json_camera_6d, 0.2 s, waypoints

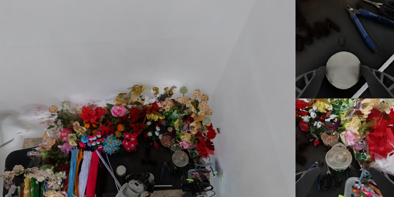R 235 416 1272, -12 -43 89, 98 -19 4, 82. L 3 487 1411, 37 5 93, 77 54 -33, 58. Camera 1495, -2 -47 -88
{"right": {"position": [0.235, 0.416, 1.272], "rotation": [-0.150, -0.882, -0.447, 0.982, -0.187, 0.040], "gripper": 0.082}, "left": {"position": [0.003, 0.487, 1.411], "rotation": [0.520, -0.839, -0.161, 0.771, 0.542, -0.334], "gripper": 0.058}}

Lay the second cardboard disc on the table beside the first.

{"right": {"position": [0.235, 0.416, 1.272], "rotation": [-0.150, -0.882, -0.447, 0.982, -0.187, 0.040], "gripper": 0.082}, "left": {"position": [0.003, 0.490, 1.417], "rotation": [0.518, -0.840, -0.161, 0.772, 0.541, -0.333], "gripper": 0.047}}
